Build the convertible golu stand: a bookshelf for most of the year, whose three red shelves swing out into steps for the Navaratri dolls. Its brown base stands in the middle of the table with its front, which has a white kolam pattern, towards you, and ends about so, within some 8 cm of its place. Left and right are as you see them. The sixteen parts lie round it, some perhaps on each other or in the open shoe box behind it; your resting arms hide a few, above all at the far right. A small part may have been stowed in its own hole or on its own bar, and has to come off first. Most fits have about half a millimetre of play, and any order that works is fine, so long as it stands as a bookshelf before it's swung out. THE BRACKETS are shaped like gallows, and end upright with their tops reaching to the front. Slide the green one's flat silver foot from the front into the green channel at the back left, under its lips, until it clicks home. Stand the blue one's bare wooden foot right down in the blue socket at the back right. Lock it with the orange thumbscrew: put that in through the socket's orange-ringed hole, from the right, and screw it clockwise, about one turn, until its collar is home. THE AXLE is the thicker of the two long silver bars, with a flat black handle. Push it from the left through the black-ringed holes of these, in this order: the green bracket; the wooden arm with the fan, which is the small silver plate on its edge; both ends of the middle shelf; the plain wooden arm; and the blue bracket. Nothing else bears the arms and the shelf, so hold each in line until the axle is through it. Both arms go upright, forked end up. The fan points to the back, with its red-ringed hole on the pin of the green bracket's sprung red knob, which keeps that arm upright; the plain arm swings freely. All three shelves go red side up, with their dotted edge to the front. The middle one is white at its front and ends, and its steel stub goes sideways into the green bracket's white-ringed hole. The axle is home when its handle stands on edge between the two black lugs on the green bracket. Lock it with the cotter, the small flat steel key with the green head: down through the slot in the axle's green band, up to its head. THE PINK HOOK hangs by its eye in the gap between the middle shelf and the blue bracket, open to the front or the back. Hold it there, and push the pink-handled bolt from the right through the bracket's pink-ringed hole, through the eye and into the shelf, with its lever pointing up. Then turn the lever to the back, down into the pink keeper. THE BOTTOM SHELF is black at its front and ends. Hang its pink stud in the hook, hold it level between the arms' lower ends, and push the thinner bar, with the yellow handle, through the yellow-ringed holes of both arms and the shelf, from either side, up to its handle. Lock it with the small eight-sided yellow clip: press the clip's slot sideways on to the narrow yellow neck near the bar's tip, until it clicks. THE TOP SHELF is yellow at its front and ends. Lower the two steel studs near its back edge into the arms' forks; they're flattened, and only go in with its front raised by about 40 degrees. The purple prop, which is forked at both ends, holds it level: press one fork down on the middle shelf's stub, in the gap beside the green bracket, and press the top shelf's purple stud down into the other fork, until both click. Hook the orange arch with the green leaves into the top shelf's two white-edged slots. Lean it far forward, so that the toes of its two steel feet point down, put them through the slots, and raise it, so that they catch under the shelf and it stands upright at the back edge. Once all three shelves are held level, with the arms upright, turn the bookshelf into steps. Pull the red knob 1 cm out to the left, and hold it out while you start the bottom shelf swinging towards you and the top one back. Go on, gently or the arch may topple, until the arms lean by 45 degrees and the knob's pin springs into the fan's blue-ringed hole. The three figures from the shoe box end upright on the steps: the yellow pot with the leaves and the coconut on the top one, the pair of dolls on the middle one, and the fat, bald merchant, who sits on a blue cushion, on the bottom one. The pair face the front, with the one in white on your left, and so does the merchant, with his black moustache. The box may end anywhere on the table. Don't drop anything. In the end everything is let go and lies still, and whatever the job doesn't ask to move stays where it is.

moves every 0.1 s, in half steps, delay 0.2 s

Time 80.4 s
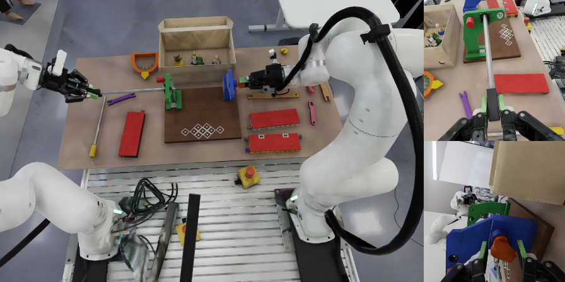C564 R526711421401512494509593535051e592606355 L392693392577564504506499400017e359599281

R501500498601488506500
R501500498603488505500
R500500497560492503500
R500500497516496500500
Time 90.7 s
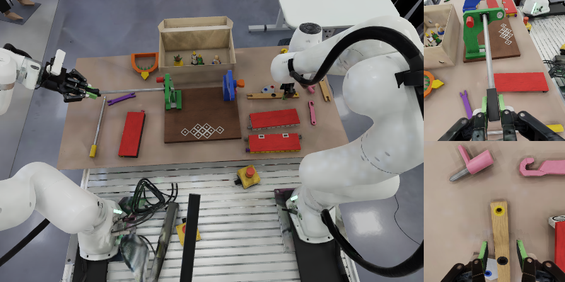C564 R577729419500600501503501400050e589592326 L391693392577564503505499400017e359599282

R502518501
R502518501
R502510501500502500460
R502502501500502500460
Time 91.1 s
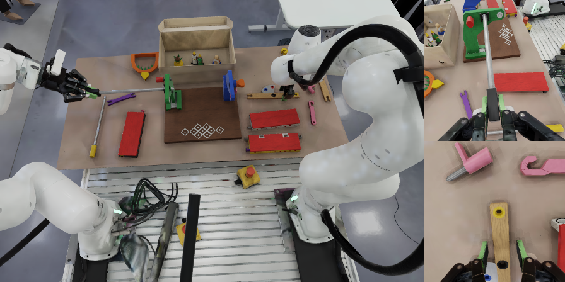C564 R577732419500600501503501400050e589593328 L391693392577564503505499400017e359599282

R502500501500500500460
R502500501500500500462
R502500501500500500472
R502500501500500500474
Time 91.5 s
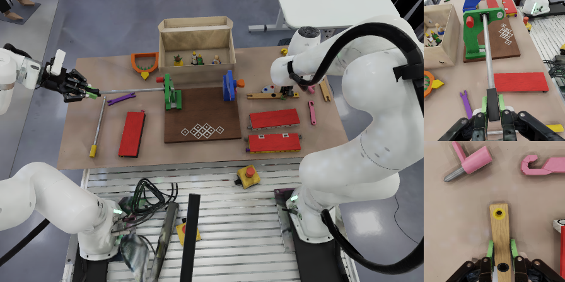C564 R577732419500600501502501400028e590593328 L391693392577564503505499400017e359599282

R500500500500500500474
R500500500500500500474
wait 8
R498462509500494500490
R497426516500488500490
R497432529497476500490
R497474534497466500490
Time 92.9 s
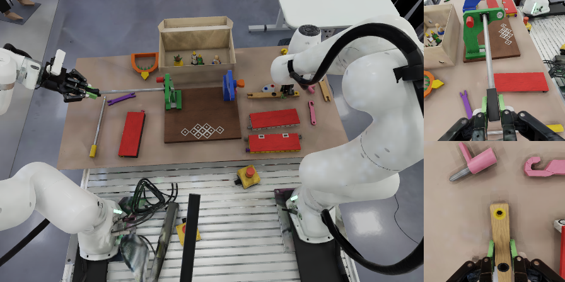C564 R577728421500600501505501400027e590593328 L391693392577564503505499400017e359599282

R498512546499464502490
R500506550500466500490
R498494546500466500490
R500496544498464499490
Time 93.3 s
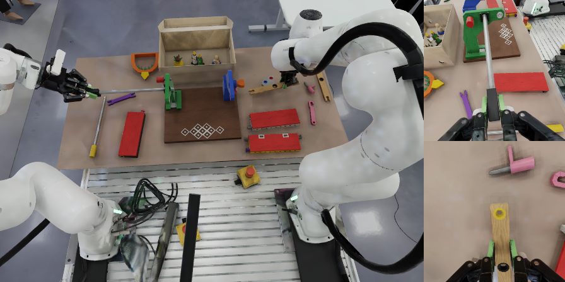C564 R576723428500600500529501404027e590593329 L391693392577564503505499400017e359599282

R500504544499464502490
R498502546500466500490
R498500546500466500490
R500498544498464499490
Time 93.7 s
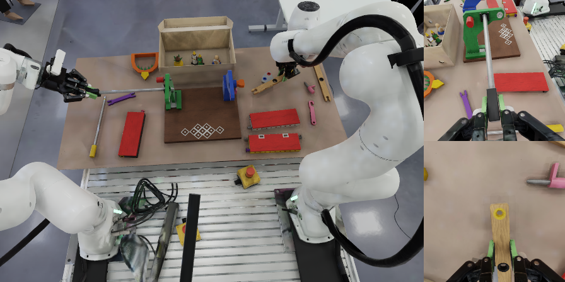C564 R576723438500600501553501415027e591596337 L391693392577564503505499400017e359599282

R498500546497464500490
R498500546499466502490
R498502543499466502490
R498504540500464500490
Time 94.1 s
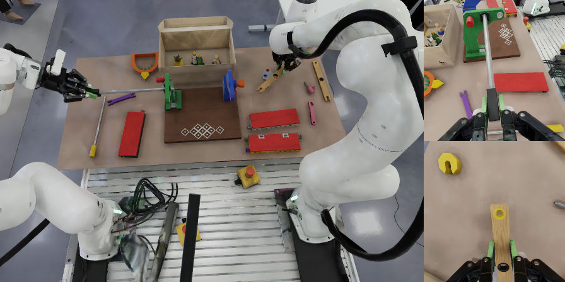C564 R576723447500600500573500432027e592599344 L391693392577564503505499400017e359599282

R499510536500464500490
R500516528500466500490
R500524513499476502490
R499522504500488500490
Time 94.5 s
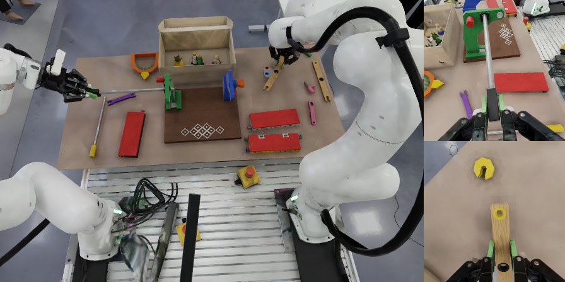C564 R576724455500600500588500453027e593603350 L391693392577564503505499400017e359599282

R498520499500494500490
R500516500500494500490
R499514502500494500490
R500514503
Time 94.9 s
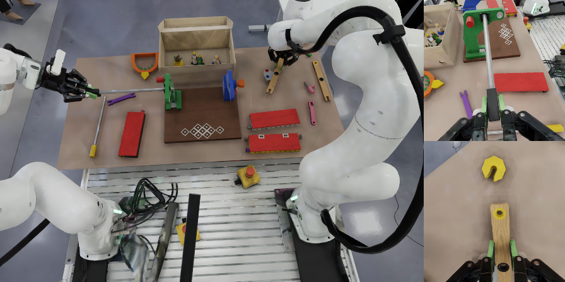C564 R576729456500600500592500462027e594605353 L391693392577564503505499400017e359599282

R500514500
R500514500
R500508500
hold
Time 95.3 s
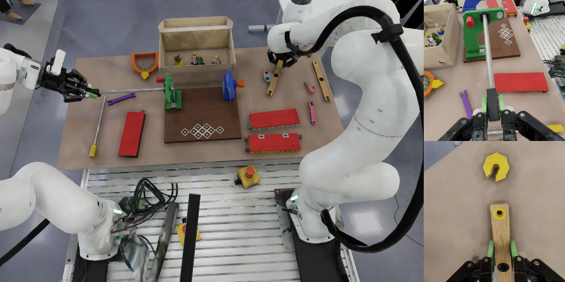C564 R576732456500600500593500464027e594606355 L391693392577564503505499400017e359599282

hold
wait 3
R500500500500500500514
R500500500500500500512
R500500500500500500512
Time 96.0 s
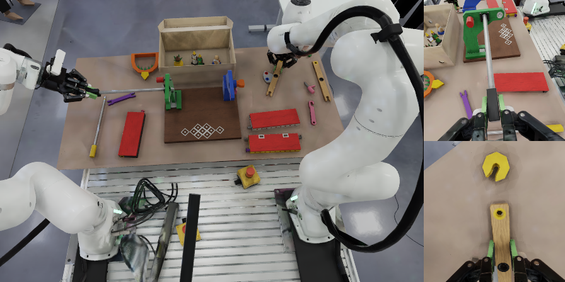C564 R576732456500600500593500464027e594606355 L391693392577564503505499400017e359599282

R500500500500500500505
hold
hold
hold
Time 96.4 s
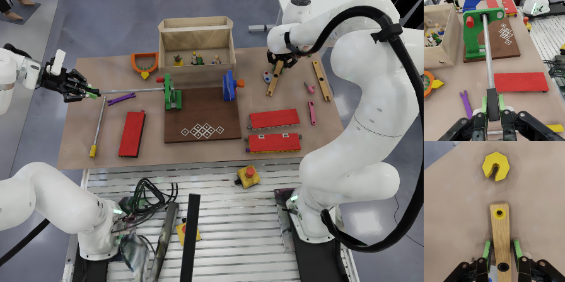C564 R576732456500600500593500464039e594606354 L391693392577564503505499400017e359599282

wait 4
R500472500
R498442499
R490436471511500496500
R481458445522500492500
R481490445519500493500
R483494449519500493505
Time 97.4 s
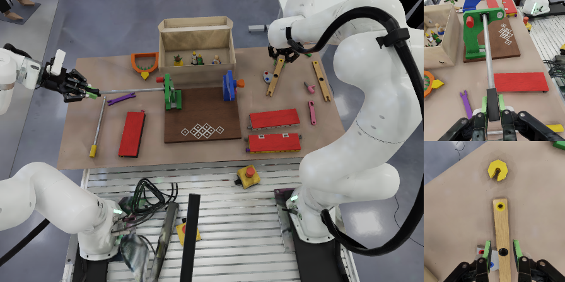C564 R574723454502600505593500464039e593602348 L391693392577564503505499400017e359599282

R484492453523500491505
R484498445523500491505
R484496447519500493500
R494494469516500493500
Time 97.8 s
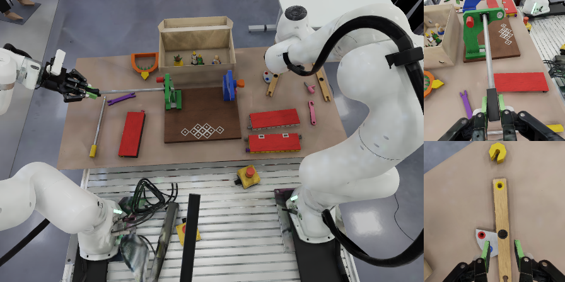C564 R570721443508598520593500464044e589595335 L391693392577564503505499400017e359599282

R490498463518500491500
R486496454518502494500
R495494475511502496500
R497496479509500495500
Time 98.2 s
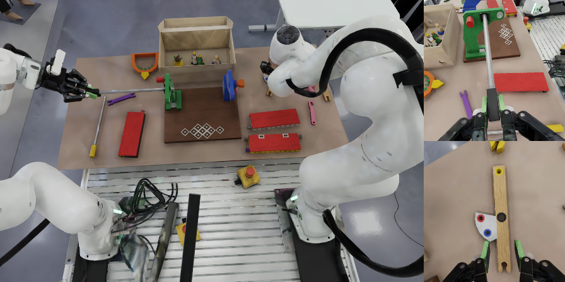C564 R567721434512594532593500464044e588592326 L391693392577564503505499400017e359599282

R493498481509500495500
R491496474511500496500
R498496483507500498500
R501496490507500498505
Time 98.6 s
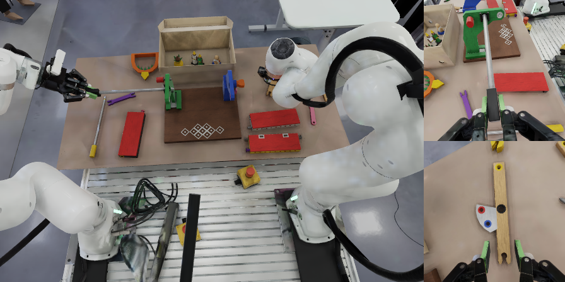C564 R565720429515591539593500464044e587591321 L391693392577564503505499400017e359599282

R498498490507502498505
R497498485507502498500
R499496486505500497500
R497496487505500497500
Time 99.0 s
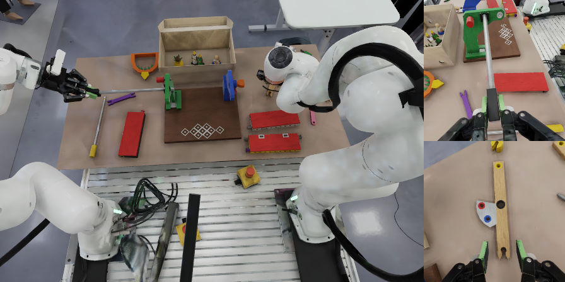C564 R564720427516589543593500464049e586591318 L391693392577564503505499400017e359599282

R497496487507500498500
R501498493
R504498498
R503498503
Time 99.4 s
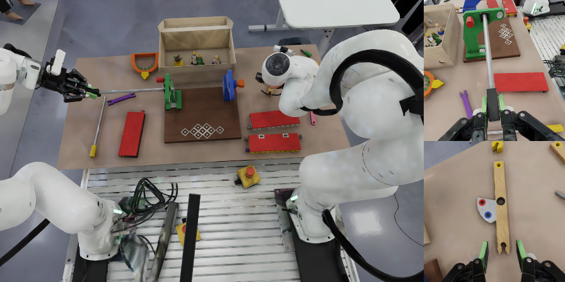C564 R563719424518587547593500464049e586591315 L391693392577564503505499400017e359599282

hold
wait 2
R505518512
R509532520497502500500
R509538523
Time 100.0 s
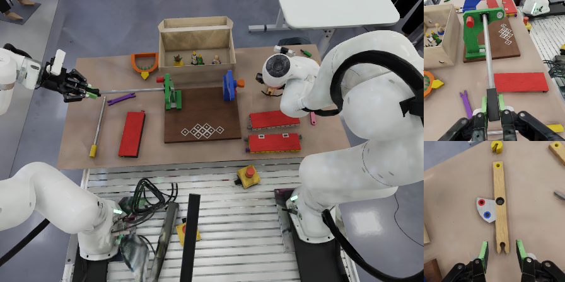C564 R563720424518586547593500464049e586591316 L391693392577564503505499400017e359599282

R505526519
R503518513
R504520511
R505518512
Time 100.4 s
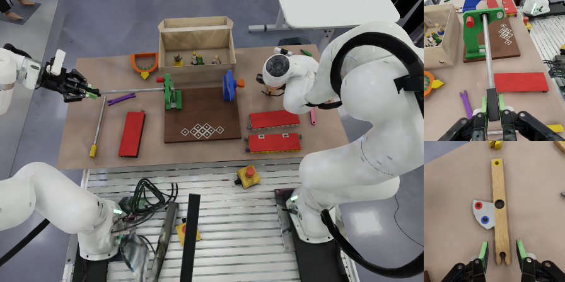C564 R565726428518587546593500464049e587592325 L391693392577564503505499400017e359599282

R504510508
R502508507
R502510507
R502514510
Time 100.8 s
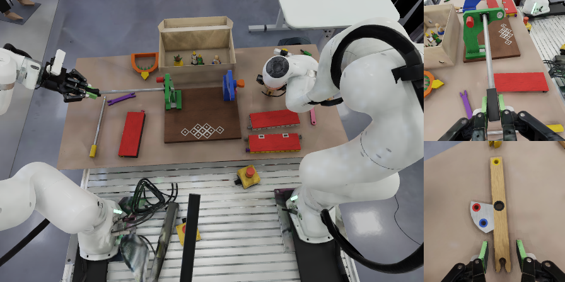C564 R565729429518587546593500464049e588593329 L391693392577564503505499400017e359599282

R504514508
R503508505500500500460
R503502503500500500460
R500500503500500500460
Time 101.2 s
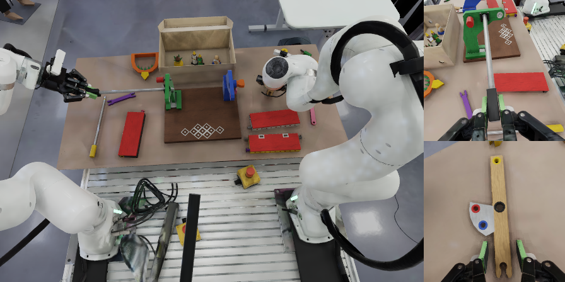C564 R566731430518587546593500464048e589594332 L391693392577564503505499400017e359599282

R499500502500500500464
R500500500500500500473
R500500500500500500474
R500500500500500500474
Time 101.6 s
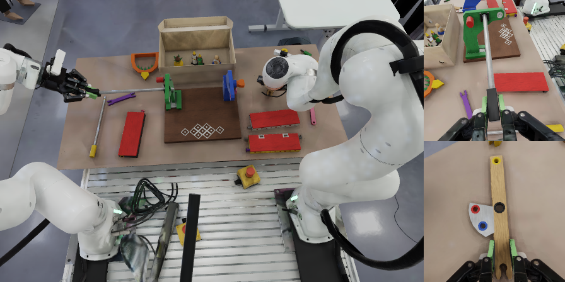C564 R566731431518587546593500464027e589594332 L391693392577564503505499400017e359599282

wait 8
R497478500
R494456501
R493438499
R494442495
R487450497
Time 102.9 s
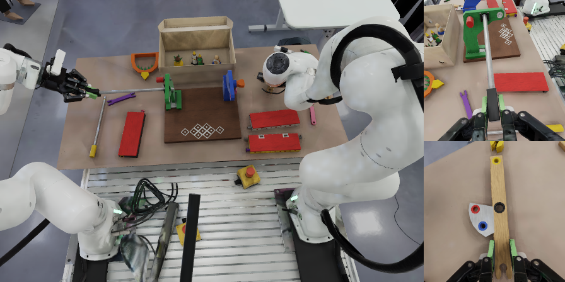C564 R565725431517587546593501464027e588593328 L391693392577564503505499400017e359599282

R480450499
R473450498
R476450498
R463432500
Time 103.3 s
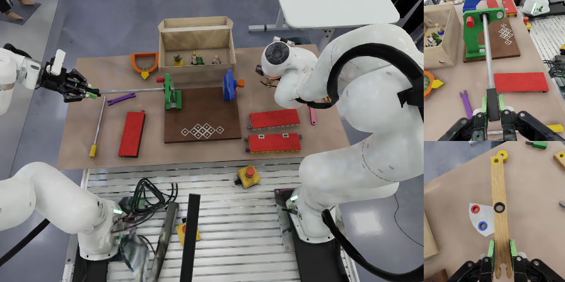C564 R561715431517587546593501464027e586591317 L391693392577564503505499400017e359599282

R451414503499502502490
R441400503494506508490
R445406501490508512490
R449412505485512518490
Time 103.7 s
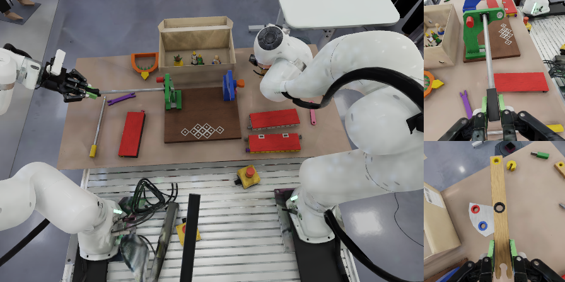C564 R552700432516588545593502463027e585590309 L391693392577564503505499400017e359599282

R449412502482516522490
R450416500478516523490
R452422502478516526490
R452428504478516526490
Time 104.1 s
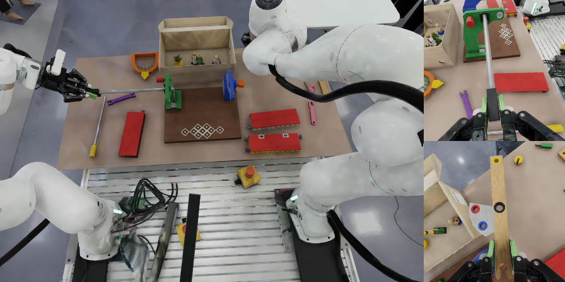C564 R541681432507594535588511453027e586590306 L391693392577564503505499400017e359599282

R454426506480516525490
R451422503480516525490
R452422504480518527490
R452424504480518527490
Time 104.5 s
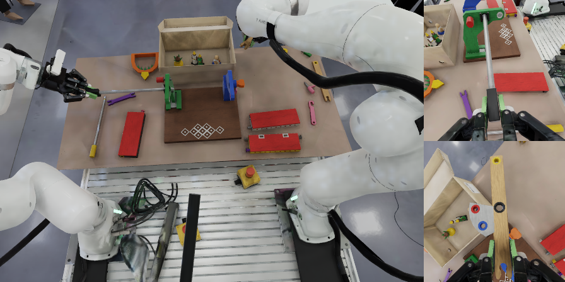C564 R531666433492598520578519441027e586590310 L391693392577564503505499400017e359599282

R453424503480518525490
R450438495480516525490
R448452490480516525490
R445484478481518526490
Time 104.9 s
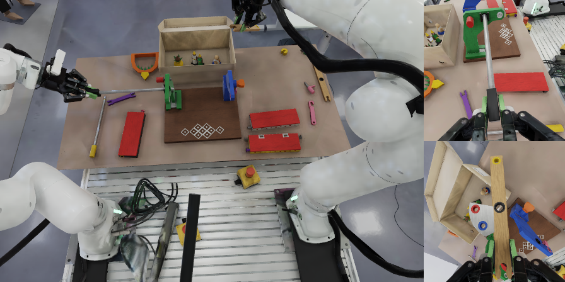C564 R521650433475596509565524428027e586591316 L391693392577564503505499400017e359599282

R442504467481518526490
R444524458482516524490
R448530459485516521490
R463524469489512517490
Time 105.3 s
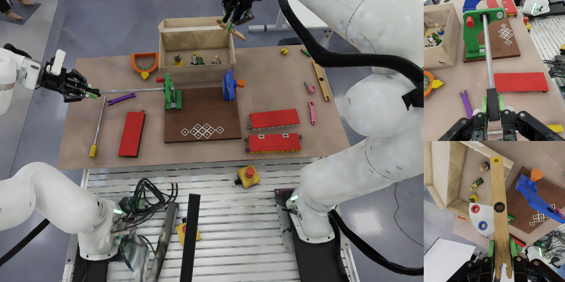C564 R509648428457590499551523417027e585591318 L391693392577564503505499400017e359599282

R462526468489512517490
R458528463486514520490
R461528465489512517490
R460526467490512515490
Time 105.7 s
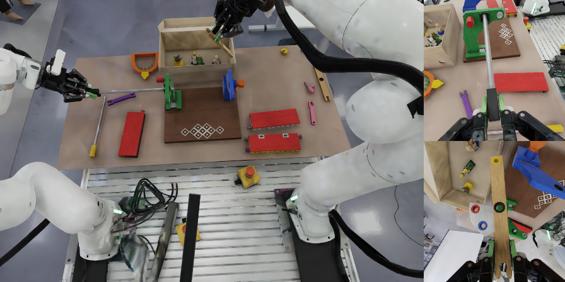C564 R500653421445583494540520411027e586591315 L391693392577564503505499400017e359599282

R456524466487514518490
R460528467489512517490
R463530466489512517490
R457524464486514520490
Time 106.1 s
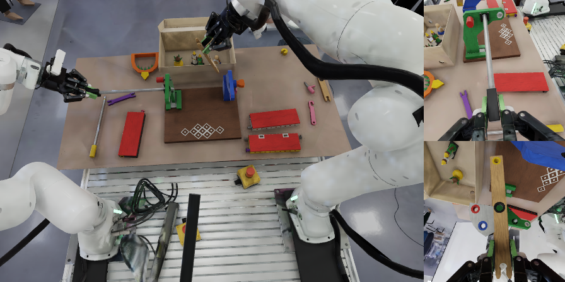C564 R491659414434575492530516406027e586590313 L391693392577564503505499400017e359599282

R460526467489512517490
R460528467490512515490
R462522468489512517490
R462526468489510517490
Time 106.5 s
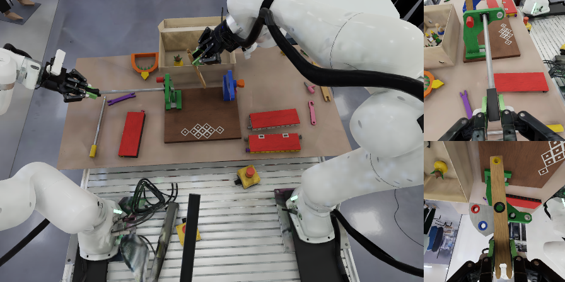C564 R482665407425566492520510403027e585590311 L391693392577564503505499400017e359599282

R480516483495506509490
R483508489496506507490
R482510487494506508490
R480516481494506508490
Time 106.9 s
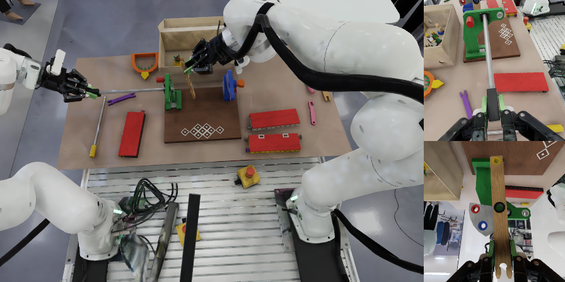C564 R476669402419558493513506401027e585590311 L391693392577564503505499400017e359599282

R483512489496504507490
R488506493498504506490
R489508491496502505490
R489508491497502503490
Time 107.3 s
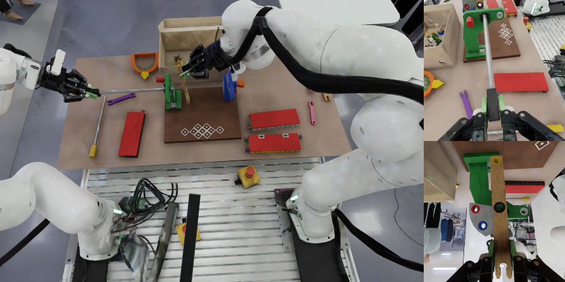C564 R472671399415553493509502400027e584590311 L391693392577564503505499400017e359599282

R488506493497504503490
R490506494497504503490
R494506495
hold
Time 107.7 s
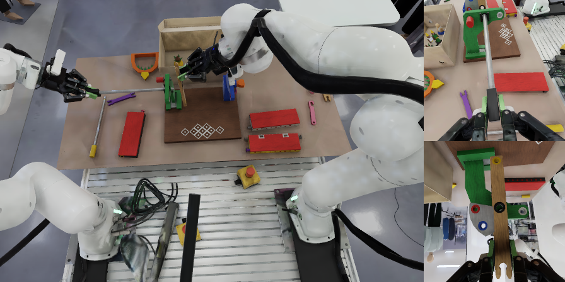C564 R470672398414551494507500400027e584591311 L391693392577564503505499400017e359599282

hold
hold
hold
R494498498
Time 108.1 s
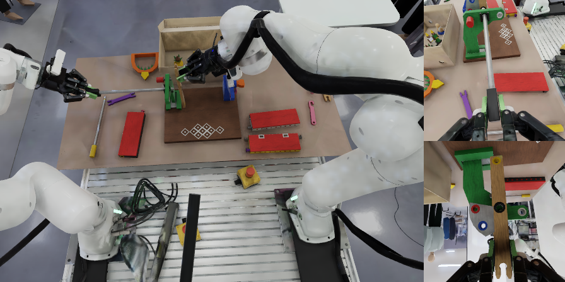C564 R470673397414550494507500400027e584591311 L391693392577564503505499400017e359599282

R487498497
R488498498500500503490
R487500500
R487500500
R488500498
R487500500
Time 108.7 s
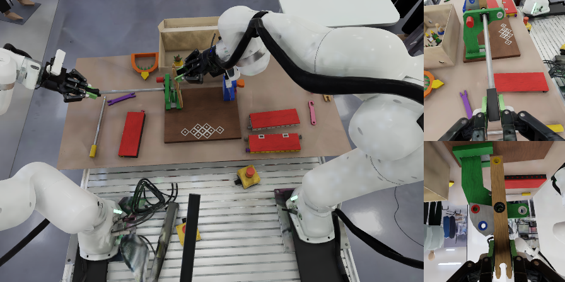C564 R467672397413549494507500400027e583591312 L391693392577564503505499400017e359599282

R486500498
R486500498
R487500500
R487500500
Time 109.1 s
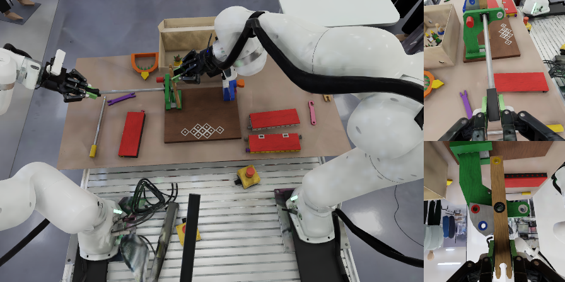C564 R465672397413549494507500400027e582591313 L391693392577564503505499400017e359599282

R487500500
R487502500
R487500500
R487500500
